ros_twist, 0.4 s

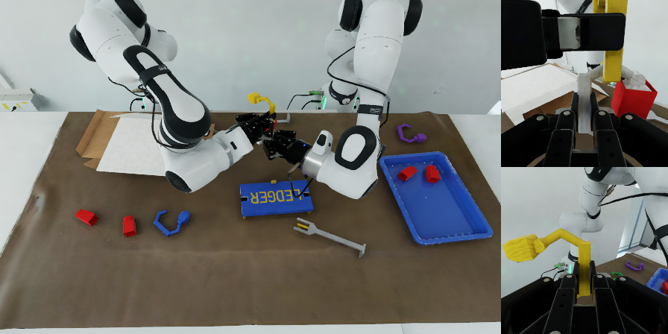R 431 38 267, -74 67 -11, 66 74 12, 14. L 441 17 199, -64 -76 -12, -75 65 -13, 14. Camera 1041 -46 876, -58 3 -82, 2 100 2

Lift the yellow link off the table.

right_twist: {linear: {x: 0.000, y: 0.000, z: 0.001}, angular: {x: 0.00, y: 0.00, z: 0.00}}
right_gripper: {position: 0.000}
left_twist: {linear: {x: 0.000, y: 0.000, z: 0.000}, angular: {x: 0.00, y: 0.00, z: 0.00}}
left_gripper: {position: 0.034}
